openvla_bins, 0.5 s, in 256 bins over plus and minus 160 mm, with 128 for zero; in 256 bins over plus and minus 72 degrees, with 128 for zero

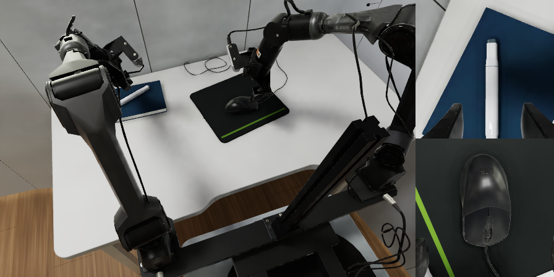R 133 -164 835, -17 44 88, -20 -89 41, 88. L -263 -191 838, 21 12 97, 67 71 -23, 41. Camera 714, -1 -57 -82

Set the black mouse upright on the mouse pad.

127 128 130 128 128 128 223 128 128 128 128 128 128 107
